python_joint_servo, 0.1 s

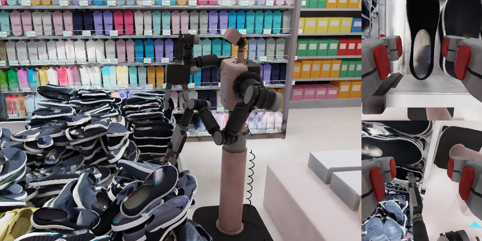R joints -4 111 -144 72 68 -114 -15, 365 -76 418, 8 17 -98, -99 -13 -10, 106. L joints -107 -108 154 -97 10 109 -64, 442 157 128, 35 -4 -94, 2 -100 5, 86. Camera 525 1774 1015, -10 -93 -34, -99 10 0
right.servo_j([-0.071, 1.942, -2.505, 1.254, 1.181, -1.991, -0.270])
right.gripper.move(0.106)
left.servo_j([-1.865, -1.886, 2.682, -1.690, 0.181, 1.903, -1.123])
left.gripper.move(0.086)

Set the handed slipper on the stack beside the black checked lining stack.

left.servo_j([-1.865, -1.886, 2.680, -1.690, 0.181, 1.903, -1.122])
